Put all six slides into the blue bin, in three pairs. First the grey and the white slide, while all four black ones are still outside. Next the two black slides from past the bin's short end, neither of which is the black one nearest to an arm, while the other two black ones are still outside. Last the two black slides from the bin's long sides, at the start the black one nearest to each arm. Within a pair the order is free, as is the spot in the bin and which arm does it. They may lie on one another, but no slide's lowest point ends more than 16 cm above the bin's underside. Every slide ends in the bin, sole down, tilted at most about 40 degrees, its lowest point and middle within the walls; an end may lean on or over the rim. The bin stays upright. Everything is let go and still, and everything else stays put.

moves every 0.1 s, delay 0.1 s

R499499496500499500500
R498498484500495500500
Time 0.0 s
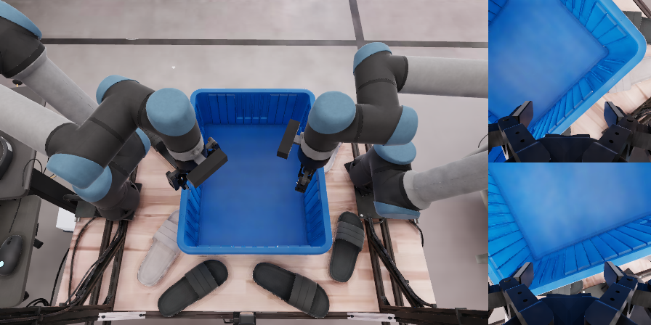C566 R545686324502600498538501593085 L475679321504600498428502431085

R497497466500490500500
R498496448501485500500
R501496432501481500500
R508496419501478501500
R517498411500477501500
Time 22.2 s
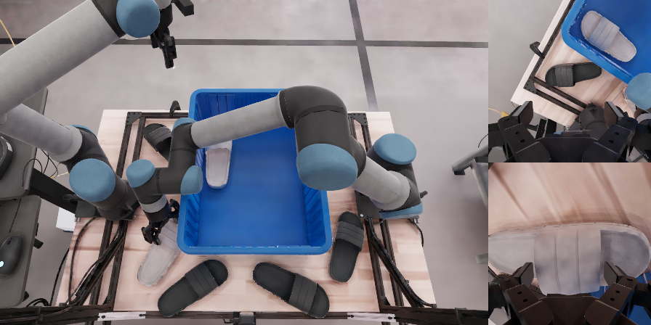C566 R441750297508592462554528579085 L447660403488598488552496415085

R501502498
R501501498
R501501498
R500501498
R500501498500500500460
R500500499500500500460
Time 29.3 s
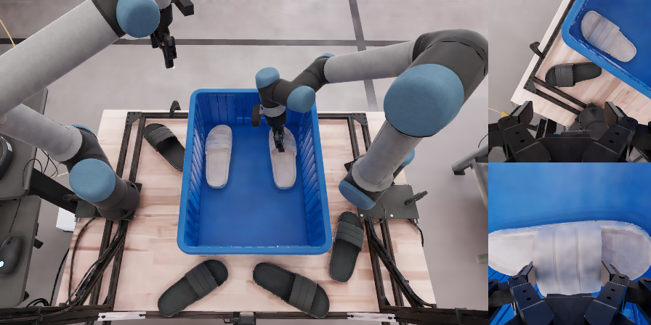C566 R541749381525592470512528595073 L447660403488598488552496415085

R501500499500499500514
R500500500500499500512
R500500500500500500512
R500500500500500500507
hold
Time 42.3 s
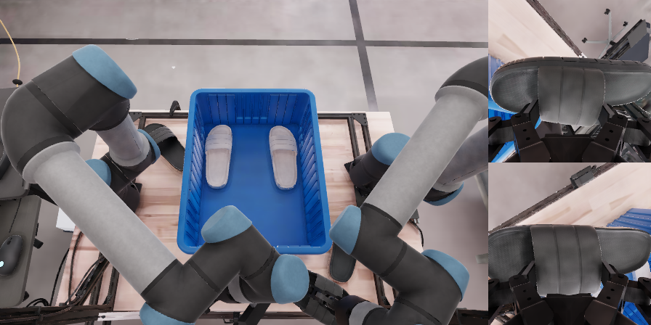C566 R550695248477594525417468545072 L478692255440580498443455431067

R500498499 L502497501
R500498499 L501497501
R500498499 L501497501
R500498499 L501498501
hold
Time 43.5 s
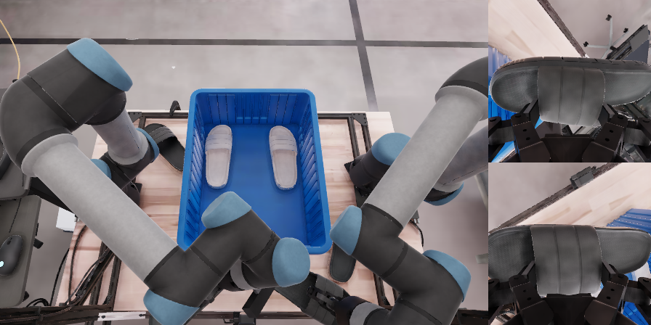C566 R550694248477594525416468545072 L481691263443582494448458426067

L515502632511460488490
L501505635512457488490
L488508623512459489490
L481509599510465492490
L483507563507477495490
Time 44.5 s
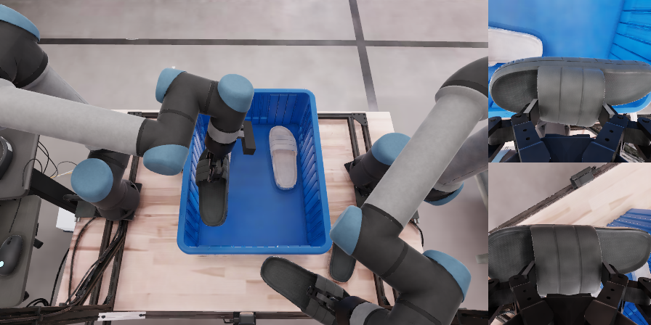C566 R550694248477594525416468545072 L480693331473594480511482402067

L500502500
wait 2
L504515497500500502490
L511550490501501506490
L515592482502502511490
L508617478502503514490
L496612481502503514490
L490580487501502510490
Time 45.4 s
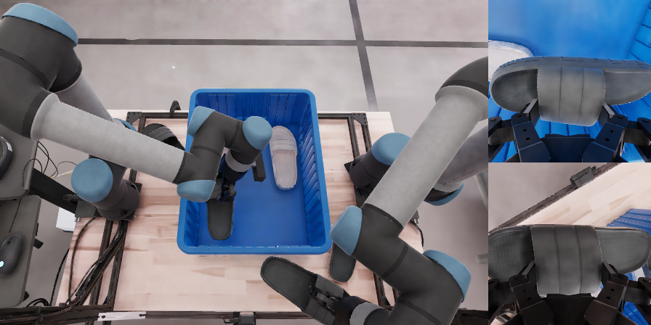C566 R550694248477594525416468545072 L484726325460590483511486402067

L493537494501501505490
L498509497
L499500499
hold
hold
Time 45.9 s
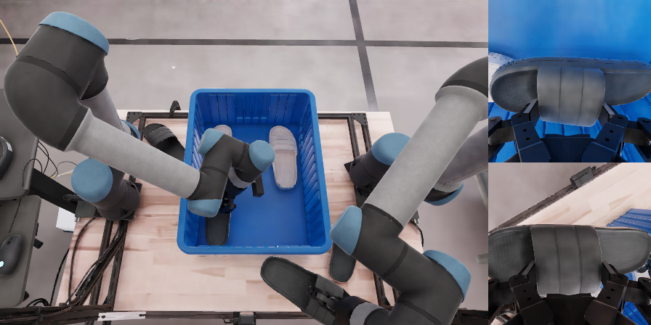C566 R550694248477594525416468545072 L482740323454588484510488401067

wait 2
R496499510499504501490
R488496535497515503490
R479493570495529505490
R477493599493542507490
R484497614492549508490
R495503615492551509490
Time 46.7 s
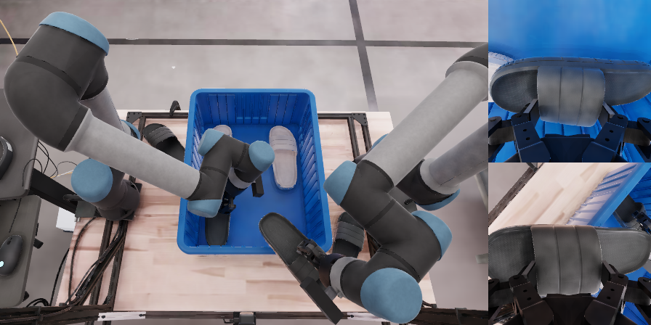C566 R544691274481594527442467575072 L482740323454588484510488401067

R506508602494547509490
R511510580495539508490
R510509550497526505490
R505506522499512502490
R502503505500503500490
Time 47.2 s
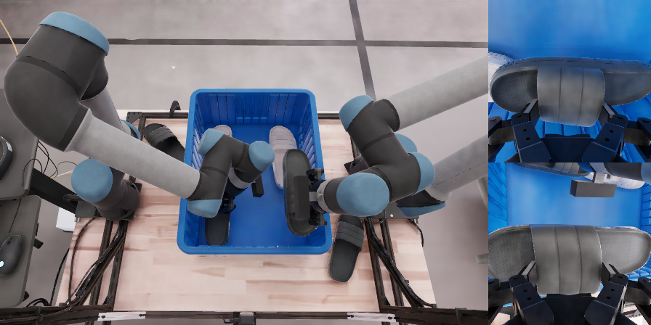C566 R546694311486595529500471596072 L482740323454588484510488401067

R501502501
R500502501
R500503501
R500503501
R500502501
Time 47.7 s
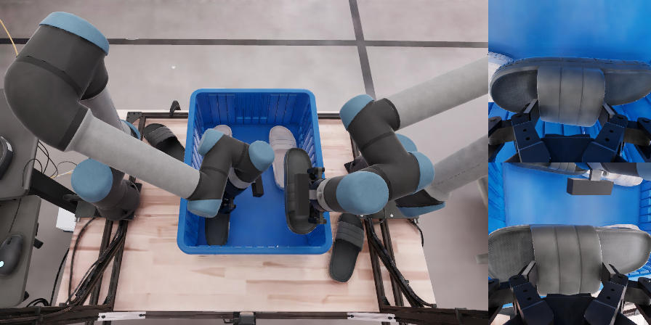C566 R546694312487595529501471596072 L482740323454588484510488401067

hold
hold
R496511499501501499490
R488538498503502497490
R482573498506504494490
R485599501508504492490
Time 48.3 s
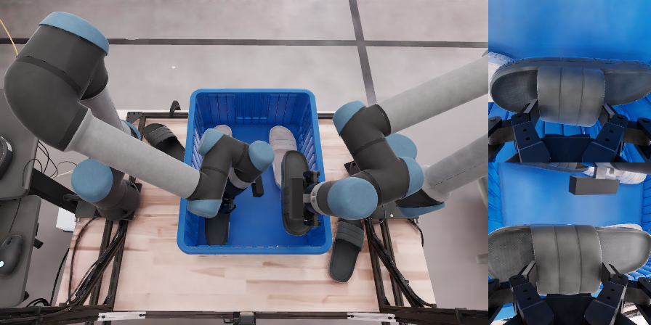C566 R543703312489594531502469595072 L482740323454588484510488401067

R494606504509505492490
R504593507508504493490
R508563506506503495490
R506528503503501498490
R502507500
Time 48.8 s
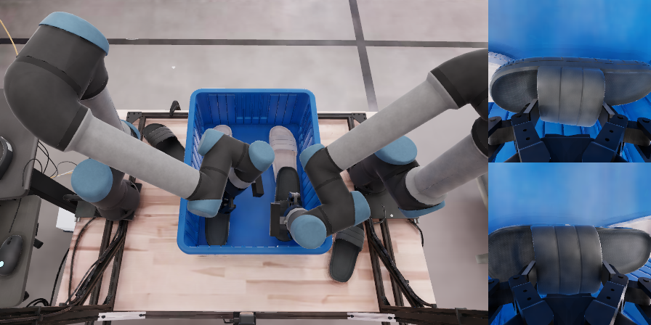C566 R542741314502591542504458591072 L482740323454588484510488401067

hold
hold
hold
R501506500 L501506500
R501512500500499500490 L501512500
R501512499 L501513500
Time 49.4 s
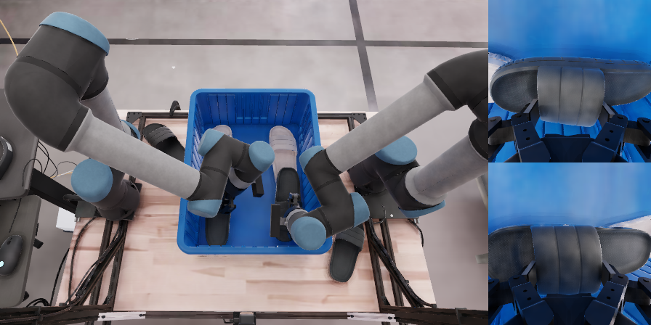C566 R542743314501591542504458590072 L482741323455588484510488401067

R500506499 L499507500
L499503500
R500501500500500499514 L499502500500500501518
R500501500500500499513 L499502500500500501518
R500501500499500499513 L499502501500500501518
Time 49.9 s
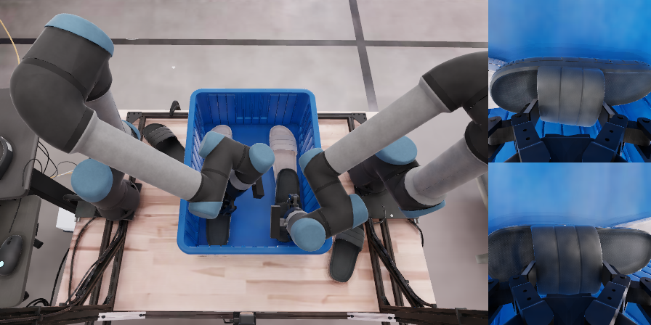C566 R543745314501591542503458590075 L482743323454588484510488401071

R500500500499500500507 L499502501500500500510
hold
hold
hold
hold
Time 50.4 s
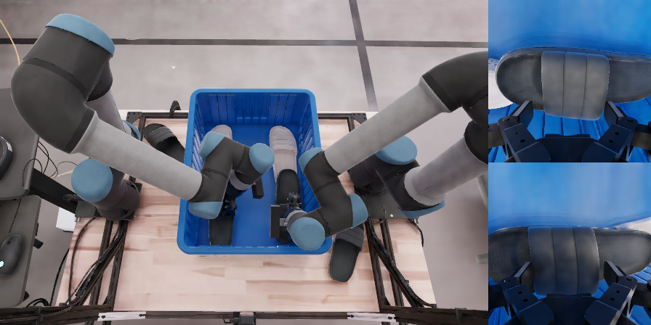C566 R543745314501591542503458591085 L482744323454587484510488401085

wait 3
R500485497 L503485501
R500471495 L506470502
R499452494498497501500 L503460510501496498500
R499445495496493502500 L497461518503493496500
R499440492493488503500 L492463525505490493500
R500440488492486503500 L491464527505490493500
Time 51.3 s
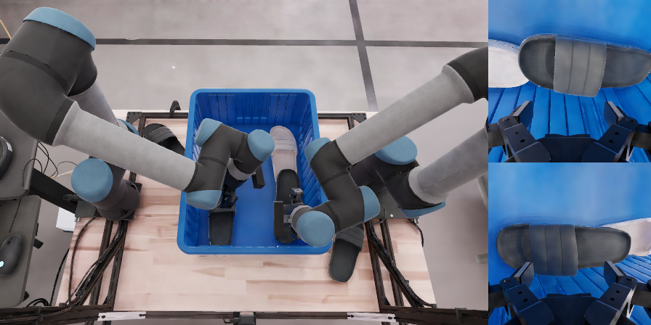C566 R543728312498592539499461592085 L482731327457589484516490402085

R501441483492484502500 L489465528504489492500
R501442480493483502500 L488465528504490492500
R502444476493481501500 L487465528504490491500
R503445474493481500500 L487466529503490492500
R504446471494480499500 L487466529502490491500
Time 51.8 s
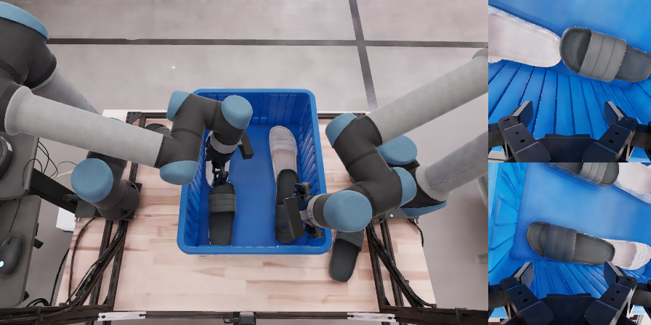C566 R543702304487596526475472593085 L477715339471595484530493405085

R505447469495480499500 L486466528502490491500
R505448467495480499500 L486466527502491490500
R506449466496480498500 L485466527502491490500
R506449465496480497500 L485466527501492489500
R507451464497480497500 L485465527501492489500
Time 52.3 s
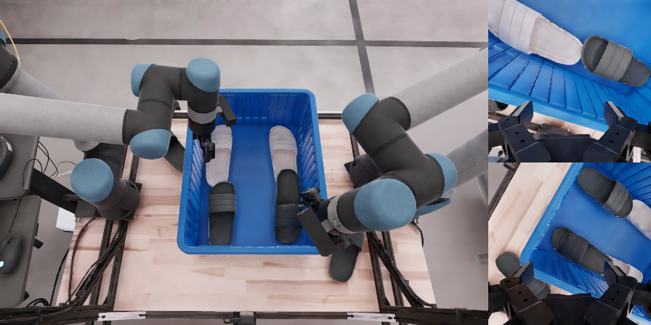C566 R545678290484598513447480582085 L471700352488598484542490410085

R507452462497480497500 L484465527500492489500
R507454461498480497500 L484464526500493488500
R507455460499480496500 L483464525499494487500
R507455460499480496500 L483464524498495487500
R507455459499480496500 L482464524497495486500
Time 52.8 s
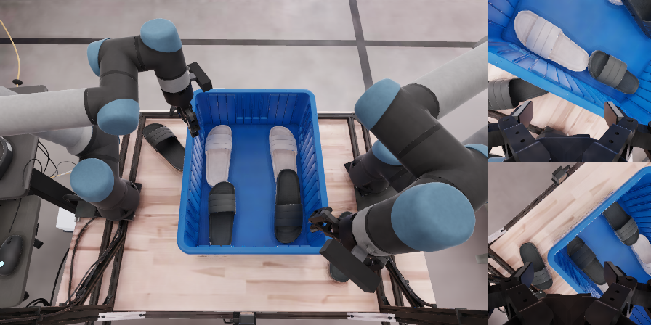C566 R549656273486599505423486562085 L463685364508598483550482415085

R508456459499480496500 L482463523497496486500
R505474473500487497500 L489476514498498490500
R502490488500494499500 L496488506499499495500
R500502499 L500498500
L500498500
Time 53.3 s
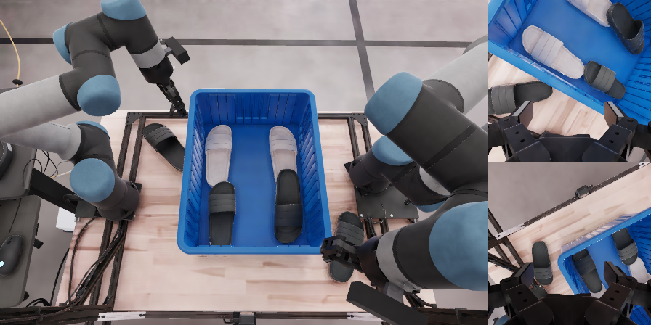C566 R551643261489599501411490545085 L458675371522596481550472418085

hold
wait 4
L499508505
L496533521500498502500
L487568540500496503500
L471598553499495505500
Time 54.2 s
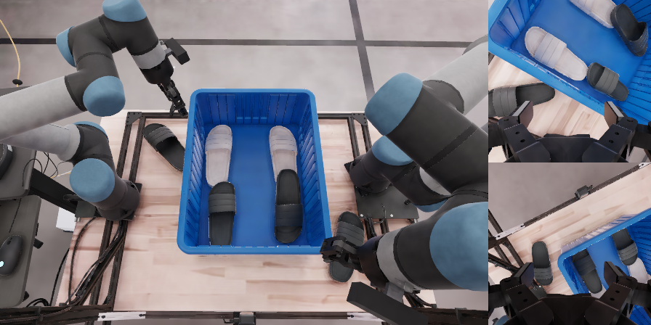C566 R551643261489599501411490545085 L457681375522596481551472419085

L450614552498495504500
L432616541496494504500
L425605524496494503500
L431583508496495502500
L452553499497497501500
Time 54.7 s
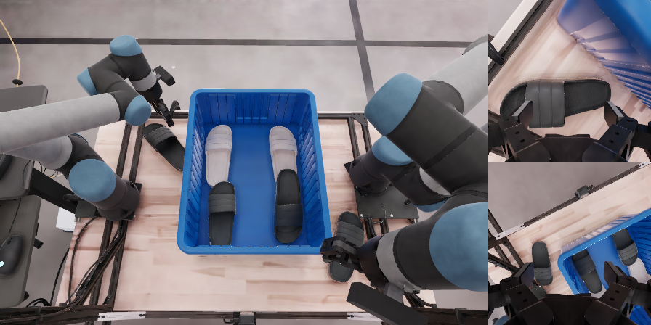C566 R551643261489599501411490545085 L432729394519596479560472425085

L477524497
L494506498
L499501499
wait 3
L498506499500499501500
L497511498500498501500
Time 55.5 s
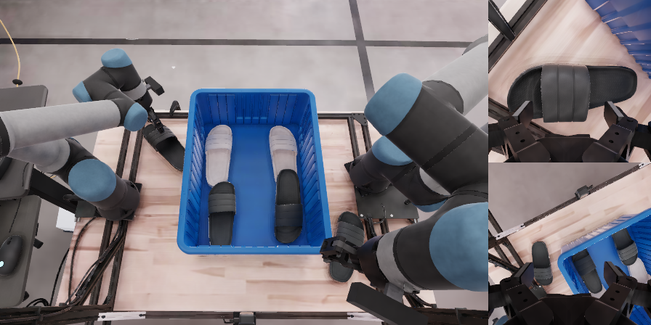C566 R551643261489599501411490545085 L423739393519596478562471427085

L498516497
L501516497
L503517496
L503516496
L503516496
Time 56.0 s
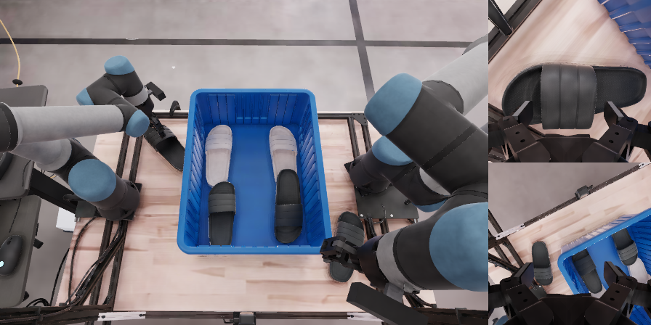C566 R551643261489599501411490545085 L423745392519596478563471428085

L503516496
L503514496
L502509497
L501503499
hold
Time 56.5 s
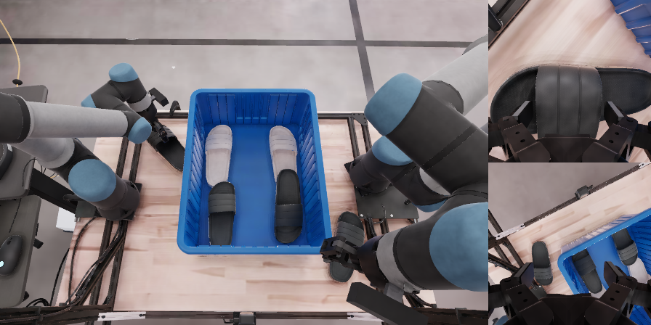C566 R551643261489599501411490545085 L424751391519596478563471428085

hold
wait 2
L501500500500500500460
L501500500500500500460
L500500500500500500460
L500500500500500500469
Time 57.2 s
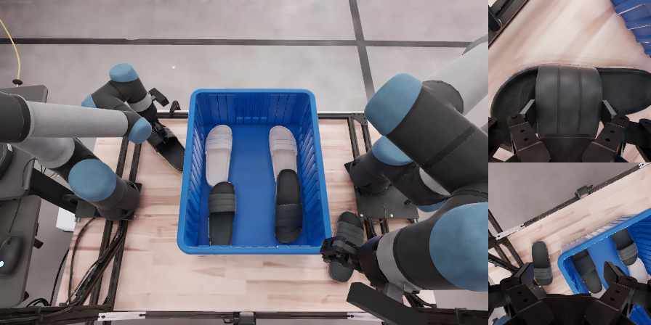C566 R551643261489599501411490545085 L425751391519596478563471428073

L500500500500500500470
L500500500500500500470
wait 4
L500494500
L500488500
L499469498500503500490
L499453496500506500490
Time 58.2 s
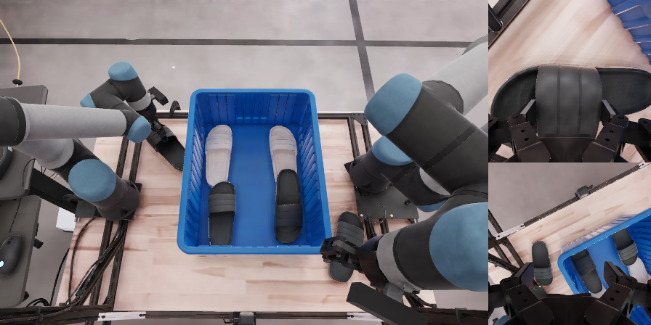C566 R551643261489599501411490545085 L424748391518596478563471428072

L501442493500513501490
L502443491500517501490
L507447488500520501490
L510449487500519500490
L517453486499520499490
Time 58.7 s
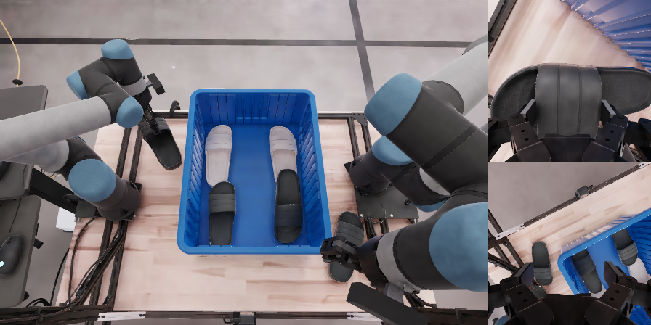C566 R551643261489599501411490545085 L425724386511596473546471416072

L520454486499520498490
L526455484499520496490
L529455483499519496490
L535456483498518495490
L537458483498517495490
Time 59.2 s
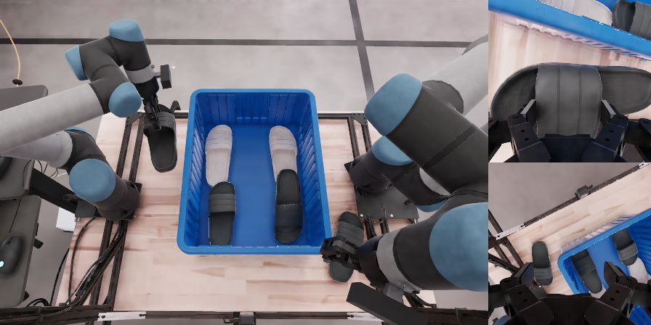C566 R551643261489599501411490545085 L436704379506595468517468407072

L540460483497516494490
L541462483497515493490
L544464484497514493490
L545465484497513493490
L529478490498509496490
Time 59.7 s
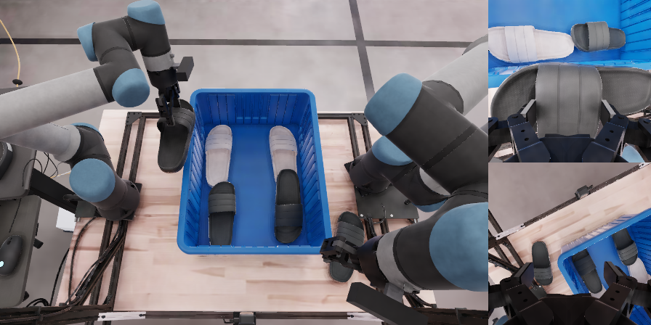C566 R551643261489599501411490545085 L455687371507592463491463407072

L512490496499504498490
hold
hold
hold
L505502502
L519512507501499501490
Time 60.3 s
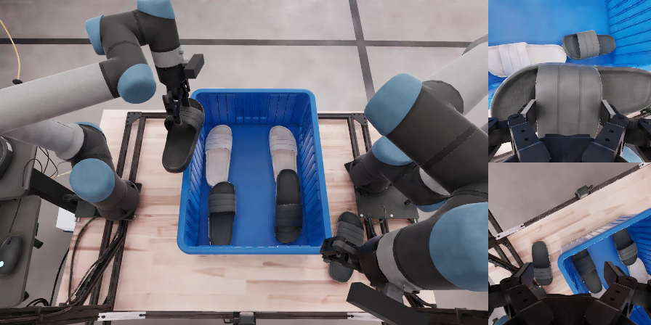C566 R551643261489599501411490545085 L460683369507592461485462409072

L539527514502498502490
L557543519503497504490
L569558521503496504490
L574572519504496505490
L574582515504496505490
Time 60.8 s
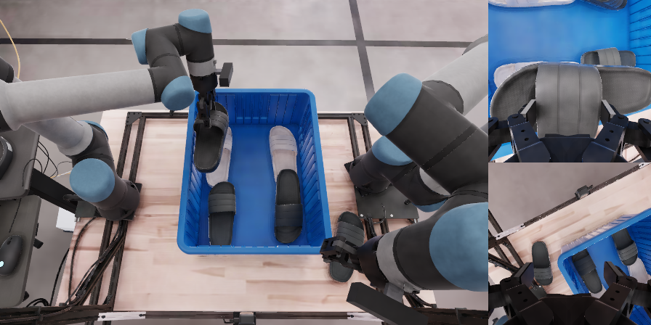C566 R551643261489599501411490545085 L482700376505593464490465407072

L568587510504496505490
L558586506504496504490
L545578502503497503490
L533563500503498502490
L520541499
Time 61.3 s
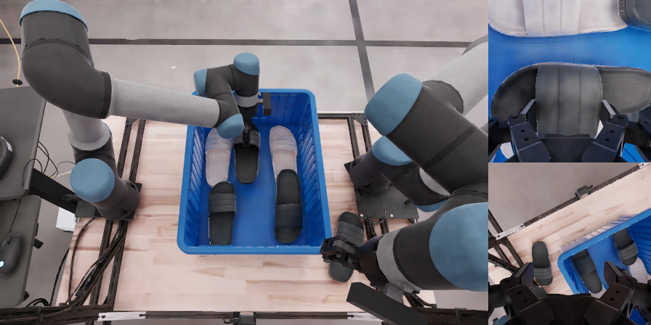C566 R551643261489599501411490545085 L508738380500595469498469405072

L509518499
L503504500
hold
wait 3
L501506500500499501490
L501512500
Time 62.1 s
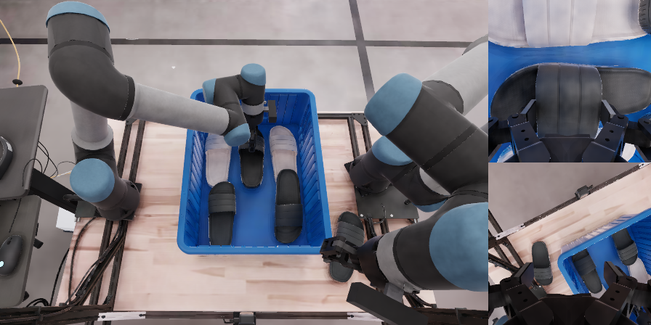C566 R551643261489599501411490545085 L512745380500596471499471404072

L500513500
L500507500
L499503500
L499501500501500501514
L499501500501500501513
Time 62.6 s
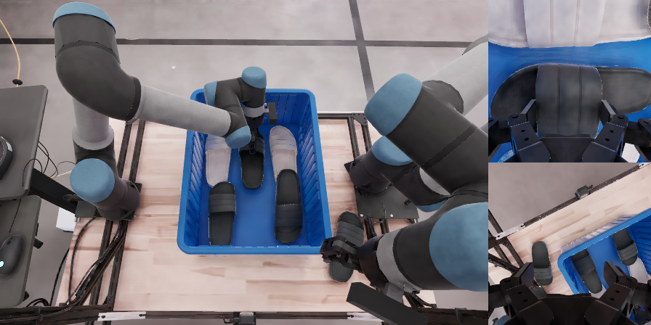C566 R551643261489599501411490545085 L512748380500596471500471404072

L499501500500500500513
L500500500500500500507
hold
hold
hold
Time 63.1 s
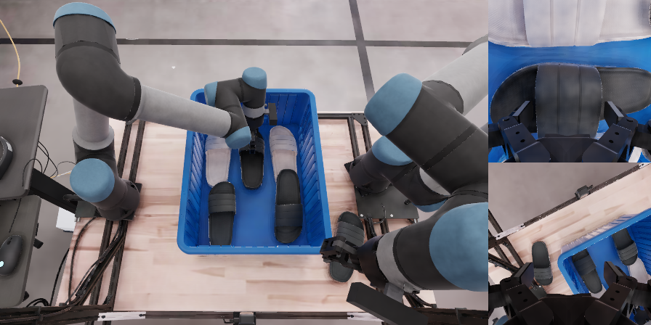C566 R551643261489599501411490545085 L512748380499596471500471404085

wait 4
L500485502
L500470503
L517458500499504497500
L534458496498508495500
L546457493498511494500
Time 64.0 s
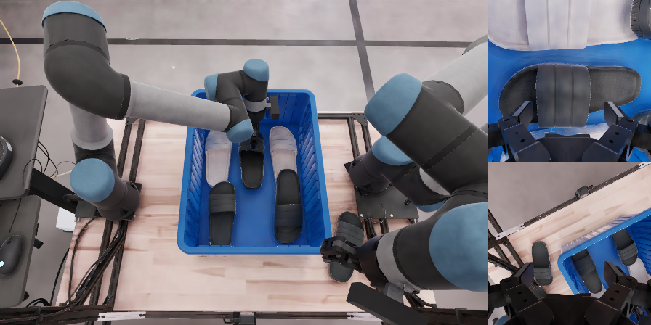C566 R551643261489599501411490545085 L515738380500596471497471404085

L546458491499510495500
L546459490500509496500
L547460489500507497500
L547462488501506498500
L547462487502505498500
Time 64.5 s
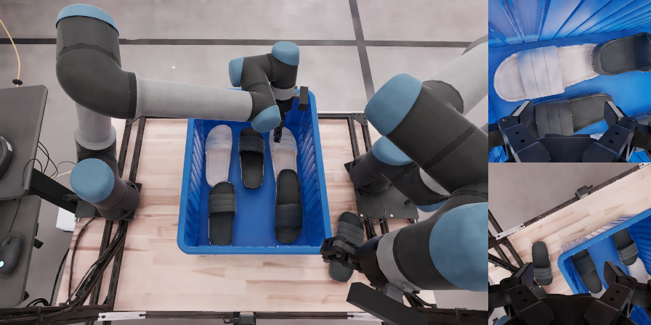C566 R551643261489599501411490545085 L536720376502595470482470406085

L547463487503504498500
L547463487503503499500
L547465486504500500500
L548465485505499501500
L530479490504499501500
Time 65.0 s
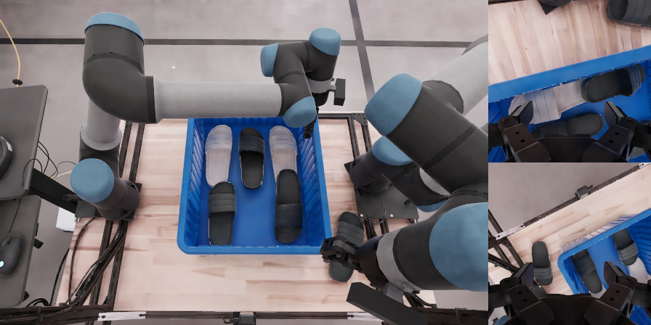C566 R551643261489599501411490545085 L558702370503597474477475406085

L513491495
hold
hold
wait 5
L514511482499501499500
L548539434498505498500
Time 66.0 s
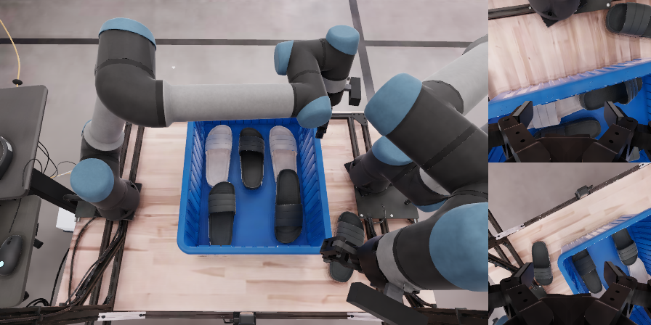C566 R551643261489599501411490545085 L564699368502597477478478405085

L579574371496509497500
L560559396497507498500
L550568378495508498500
L539571370495509498500
L531562388496508499500
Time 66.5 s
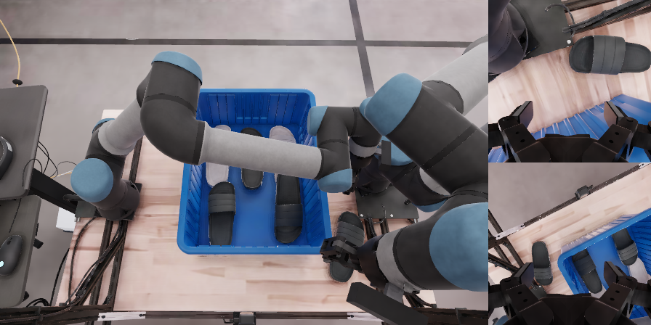C566 R551643261489599501411490545085 L589725322503596471466474410085

L512537434498504500500
L504513477
L503510483
hold
hold
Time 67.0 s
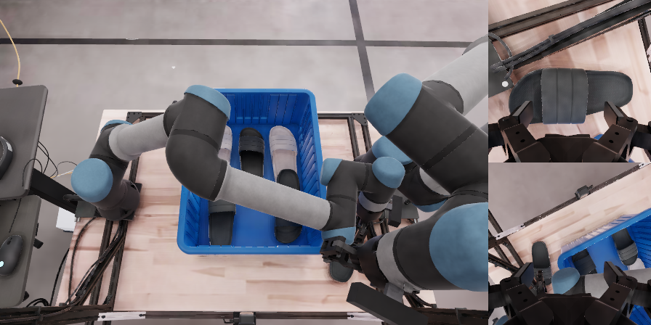C566 R551643261489599501411490545085 L595739296501595469461472412085

hold
L499506503499501500500
L497511505499503499500
L497511505
L498511502
L500512499
L500517497
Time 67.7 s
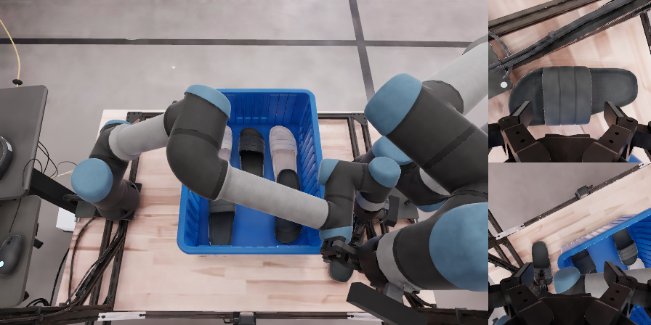C566 R551643261489599501411490545085 L594742297502595468458471414085

L500518495
L499519494
L499518494
L498517495
L498511497
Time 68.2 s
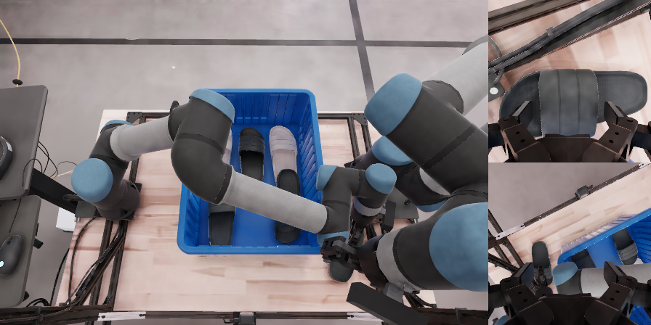C566 R551643261489599501411490545085 L595749295502595468459471414085

L498506499
L499503499
L499503499
L499503499
L499502500
L499501500500500501460
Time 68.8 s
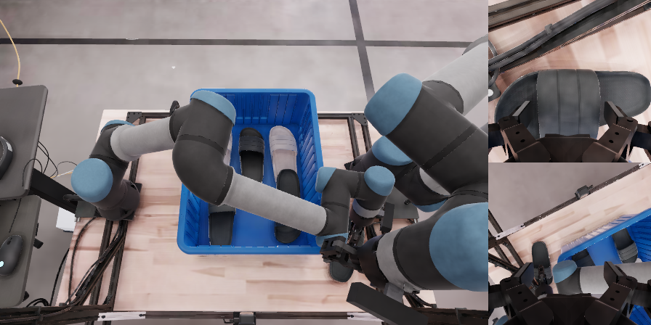C566 R551643261489599501411490545085 L594751295502595468459471414085

L499501500500500501460
L500501500500500500460
L500500500500500500475
L500500500500500500476
L499500500500500500476
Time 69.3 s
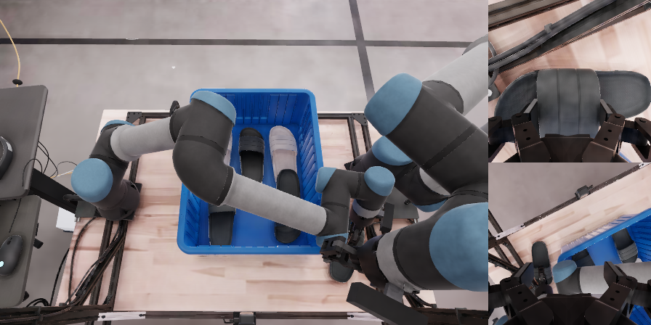C566 R551643261489599501411490545085 L594751295501595468459471414066

L499501500500500500476
hold
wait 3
L499494500
L499488500
L499468501499498501490
